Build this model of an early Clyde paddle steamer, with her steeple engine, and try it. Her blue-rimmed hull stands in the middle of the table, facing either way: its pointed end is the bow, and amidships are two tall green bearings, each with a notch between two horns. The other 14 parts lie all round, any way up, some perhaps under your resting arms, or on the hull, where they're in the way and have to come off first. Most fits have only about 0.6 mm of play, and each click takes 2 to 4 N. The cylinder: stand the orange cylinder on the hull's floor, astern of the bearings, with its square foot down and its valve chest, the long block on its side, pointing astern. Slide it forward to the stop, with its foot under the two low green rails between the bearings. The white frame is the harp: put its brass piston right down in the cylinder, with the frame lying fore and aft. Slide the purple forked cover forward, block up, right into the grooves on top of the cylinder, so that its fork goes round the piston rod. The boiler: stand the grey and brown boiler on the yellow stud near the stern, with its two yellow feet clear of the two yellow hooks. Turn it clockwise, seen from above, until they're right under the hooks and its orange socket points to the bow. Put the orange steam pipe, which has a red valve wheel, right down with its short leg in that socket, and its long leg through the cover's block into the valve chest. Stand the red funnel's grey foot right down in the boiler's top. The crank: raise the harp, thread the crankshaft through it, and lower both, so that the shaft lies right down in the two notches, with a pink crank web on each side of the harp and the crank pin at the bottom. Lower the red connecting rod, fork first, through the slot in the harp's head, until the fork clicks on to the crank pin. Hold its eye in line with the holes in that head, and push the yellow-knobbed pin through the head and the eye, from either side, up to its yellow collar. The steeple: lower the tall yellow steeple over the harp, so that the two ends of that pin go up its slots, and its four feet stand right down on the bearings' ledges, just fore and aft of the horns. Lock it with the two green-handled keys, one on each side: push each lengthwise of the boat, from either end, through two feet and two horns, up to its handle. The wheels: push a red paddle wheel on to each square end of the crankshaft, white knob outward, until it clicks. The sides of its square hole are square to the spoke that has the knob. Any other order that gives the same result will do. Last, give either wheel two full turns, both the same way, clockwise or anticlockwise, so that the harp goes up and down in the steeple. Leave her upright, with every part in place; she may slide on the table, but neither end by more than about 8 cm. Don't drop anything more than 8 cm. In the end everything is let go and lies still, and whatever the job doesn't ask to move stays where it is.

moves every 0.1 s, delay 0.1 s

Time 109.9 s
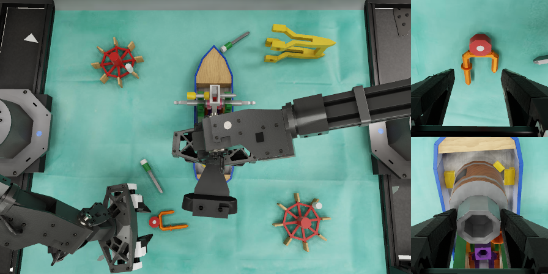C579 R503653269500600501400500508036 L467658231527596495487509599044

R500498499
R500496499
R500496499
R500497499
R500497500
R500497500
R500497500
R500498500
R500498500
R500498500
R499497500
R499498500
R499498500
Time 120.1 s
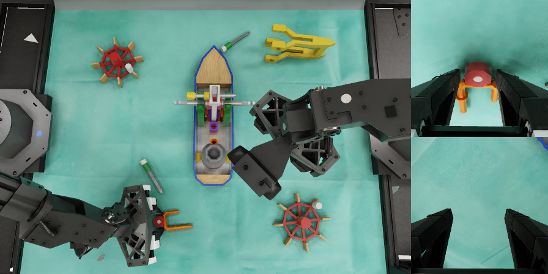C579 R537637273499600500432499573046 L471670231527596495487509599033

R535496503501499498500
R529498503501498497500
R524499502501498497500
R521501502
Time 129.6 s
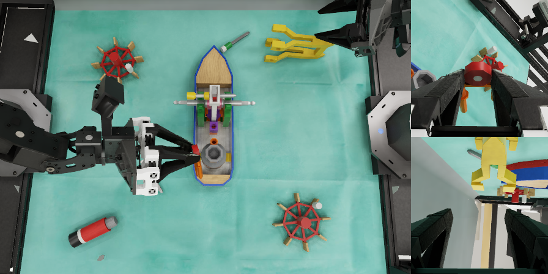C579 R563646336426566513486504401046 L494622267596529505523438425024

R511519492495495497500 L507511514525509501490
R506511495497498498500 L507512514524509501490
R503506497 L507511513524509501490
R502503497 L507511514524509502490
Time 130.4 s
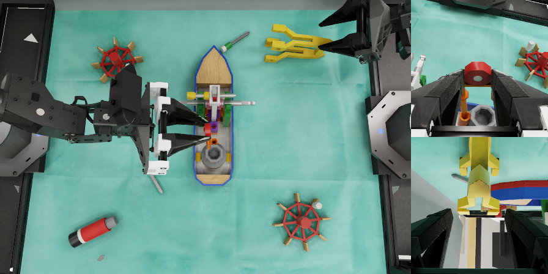C579 R565650334427568507491501400046 L500624277596526500504486401024

R501501500 L509513511512504500490
L507511507508502500490
L504512504504501500490
L503512501
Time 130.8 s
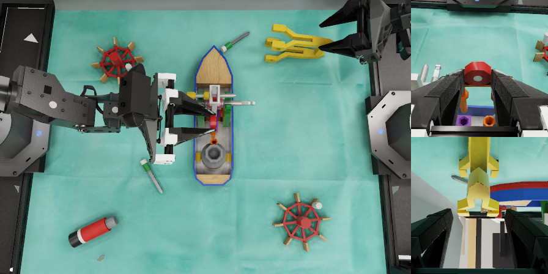C579 R565650334428569507491501400046 L502626280597526500501496400024

L502514501
L501515501
L500514501
L499514502
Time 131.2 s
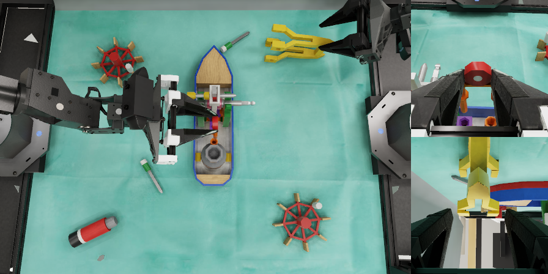C579 R565650334427568507491501400046 L502628280597525500501497400024

L499515502
L498514502
L498512501
L498510501
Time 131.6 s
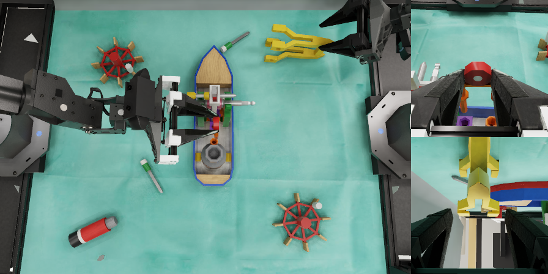C579 R565650334427568507491501400046 L503629280597524500501497400024

L497511501
L497510501
L498511501
L498508501
L499505501
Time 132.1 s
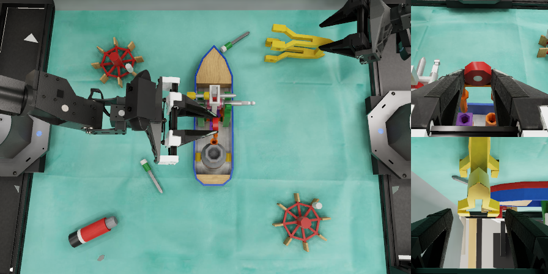C579 R565650334427568507491501400046 L502631280597526500501497400024

hold
hold
hold
hold
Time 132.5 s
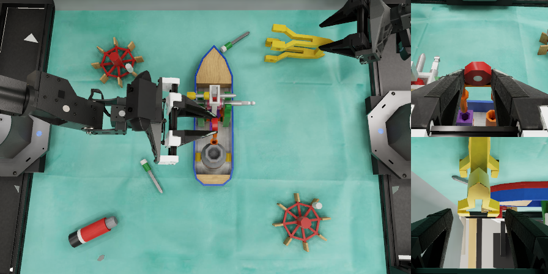C579 R565650334427568507491501400046 L502632280597526500501497400024

hold
R498502500500499500508 L500499501
R496503500499499500508
R491506501500500501505 L501500500
R486509502 L501500500501500500490
R483512501 L501504500
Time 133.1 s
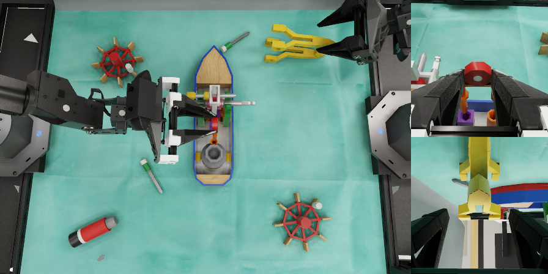C579 R563653335427568507490500401054 L502632280597526500501497400024

R482513501 L501506499501500501490
R484511501 L500508499501500502490
R486509502 L500509499
R489504503 L500510498
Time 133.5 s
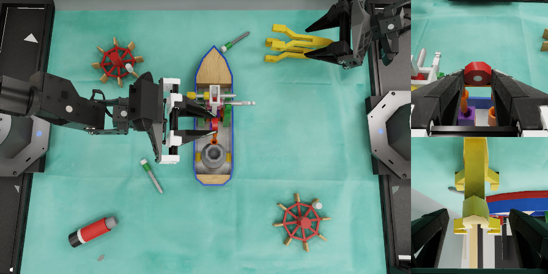C579 R559658334428569506490499401054 L502634281596528501501498400024

R492501504 L500511498
R494498504 L499514498
R495497503 L499515499
R496496503 L499512498500500499490
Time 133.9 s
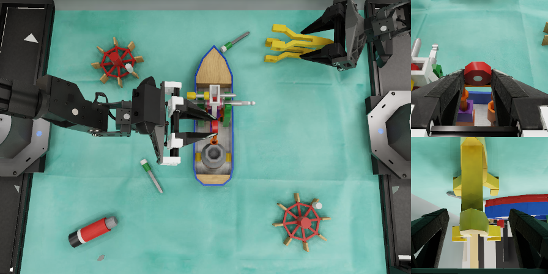C579 R557659334428569507489498401054 L502639280596528500501498400024

R497496503 L499509498
R497496503 L499510499
R497496503 L499509499
R497497502 L499509499
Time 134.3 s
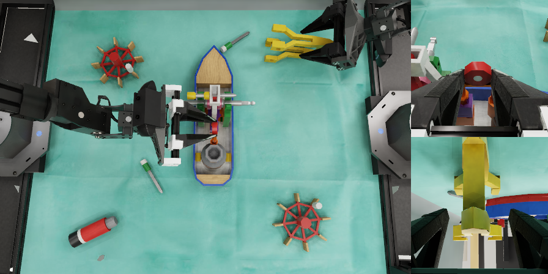C579 R557659335427568507490499401054 L502642280596527500501498400024

R498498501 L500507499
R499498500 L499507499
L499504499
L500502499
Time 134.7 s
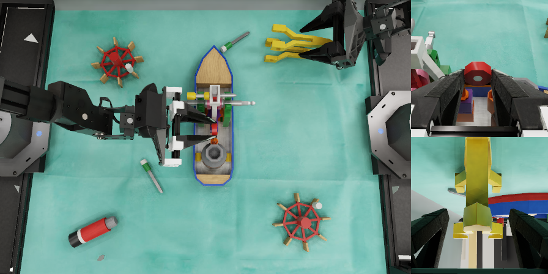C579 R557659335427568507490500400054 L502643280596526500501498400024

L499503499
L499502499
L499502499
L499502499
L499502499
L499502499
L499502499
L499502500
L499502500
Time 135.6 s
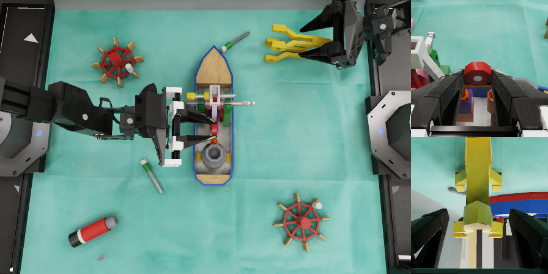C579 R557658335427568507491500400054 L502643280597526500501498400024

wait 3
R500501500499500500460 L500500501500500500514
R500500501499500500460 L501499501500500500512
R500500500499500500470 L501499500500500499508
R500501499499500500488 L502496500
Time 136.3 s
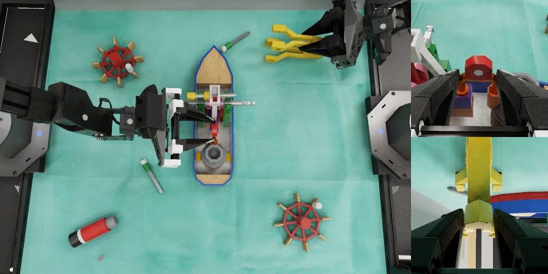C579 R557658335427568507491500400024 L502645280596528500501498400034

R500501500500500500488 L498494500
R500501500500500500488 L494491499
L484489498501501499500
L477484498
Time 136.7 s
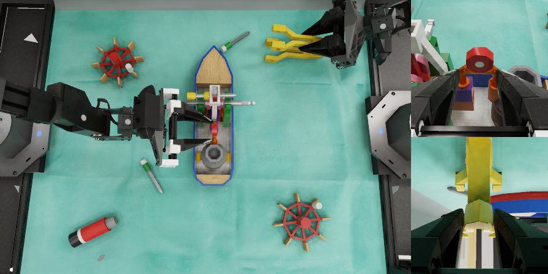C579 R557658335427568507491500400024 L499646280596529501501498400034

R500496500 L474486494505504501516
R500492499 L475490488509507504516
R500477499501502502490 L478495482512510507509
R499464500503504504490 L481498479514512508500
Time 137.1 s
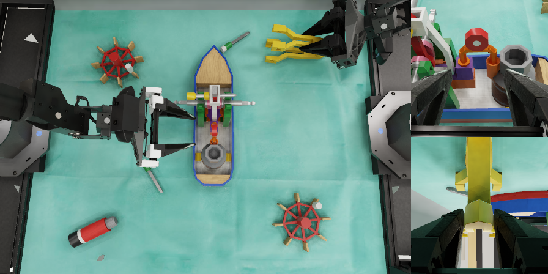C579 R557657335427568506490499401024 L491644279594534499497505400049

R498456500506507507490 L483499479514512508500
R498455499507509509490 L486499481513512507500
R499465497505509508490 L489498485510510505500
R499466497504510509490 L490498486510510505500
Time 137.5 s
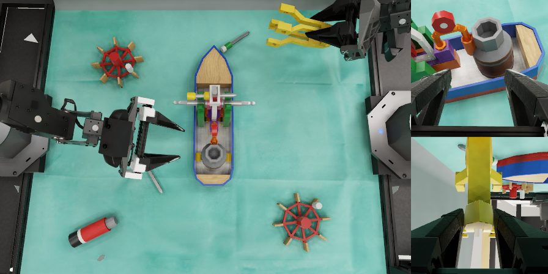C579 R556642336423561517481504402024 L484645273589545493482520404050

R499463498504511510490 L489499485510511505500
R499465498504510510490 L490498485509510505500
R500465497503510511490 L490498486510510505500
R500463497502510513490 L489499485510512505500
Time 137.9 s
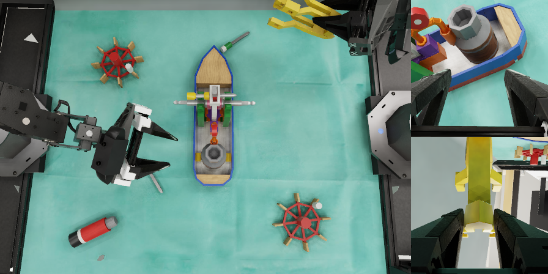C579 R555627335418548532467506406024 L480646268583554488467531411050

R499466498502509512490 L491498486509511504500
R499465498501508512490 L491498486509511504500
R499464498499508513490 L491498485510512504500
R499464499499507513490 L493497485509511503500
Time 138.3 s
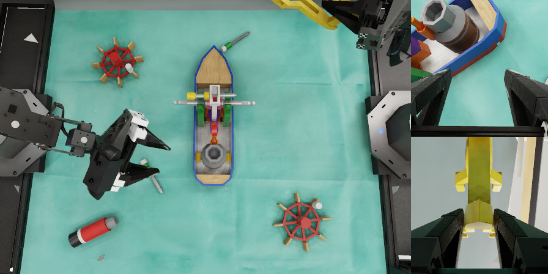C579 R554614334416535541456501410024 L475648264576563484452538421050

R497461499498507516490 L493496484510513503500
R495457499496507518490 L491497482510515505500
R492465496490506517490 L491496480511517505500
R489475494486505516490 L491496480512518505500
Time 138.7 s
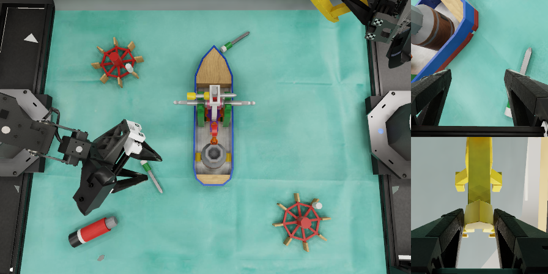C579 R553602333414521547450486414024 L469650259567572481436543436050

R487487493483504514490 L491495480512518505500
R486492492481503513490 L490495481512519505500
R486495492479503512490 L490496481510518506500
R486496491479502511490 L491496480510517506500
